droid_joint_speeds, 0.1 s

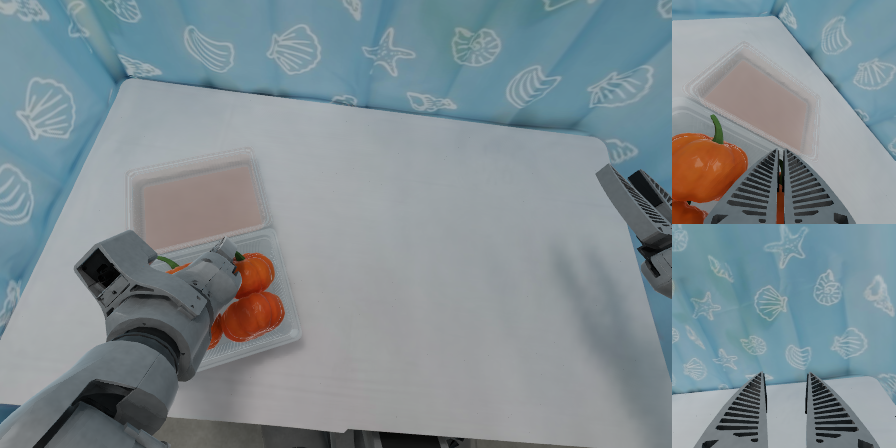R joints -129 -4 18 -155 33 -18 -1, 424 -303 203, 98 -1 -18, -6 -97 -25, 54. L joints 129 78 -28 -145 -123 -11 48, 440 251 76, 68 -11 -73, 40 -77 49, 5. Camera 236 147 560, 41 -13 -90, -14 -99 7

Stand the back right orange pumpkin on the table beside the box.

[0.00, 0.00, 0.00, 0.00, 0.00, 0.00, 0.00, 0.55, 0.00, -0.09, -0.17, -0.05, -0.09, 0.14, 0.10, 0.97]
